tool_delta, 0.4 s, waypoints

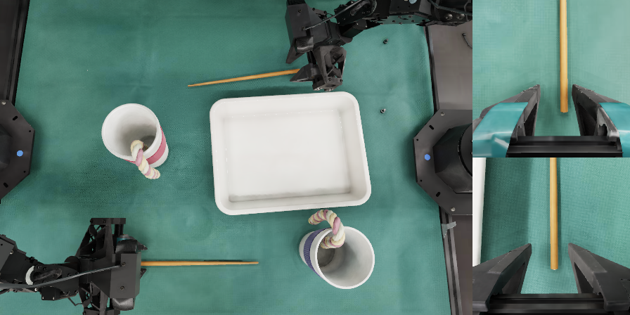R 140 654 313, -48 87 -9, -15 1 99, 33. L -152 657 -64, 49 87 1, 0 1 -100, 33. Camera 678, 3 98 19, 100 -3 0

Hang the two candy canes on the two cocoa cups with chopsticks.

R533501444499500499507 L537502442499502498509
